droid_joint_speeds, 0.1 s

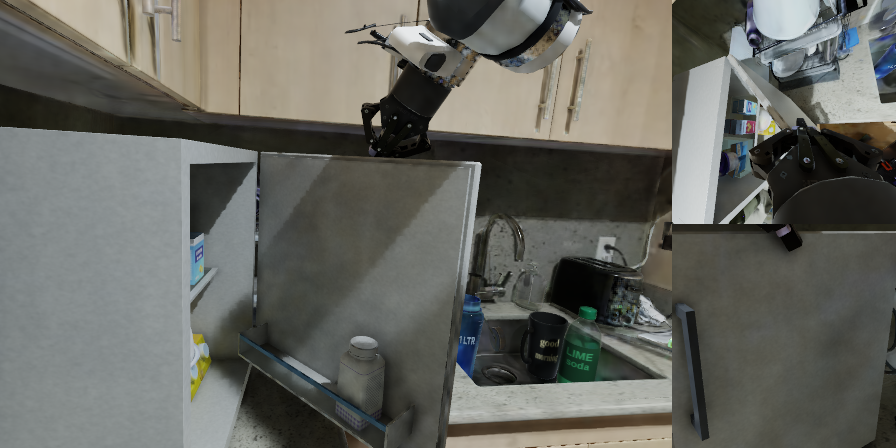R joints 139 38 -150 -127 27 127 -153, 522 -17 490, 59 -5 -81, -62 -66 -42, 0. Camera 164 495 489, 63 -76 -17, -76 -65 6

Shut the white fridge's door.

[0.07, -0.02, 0.12, 0.05, 0.10, -0.01, 0.17, 1.00]
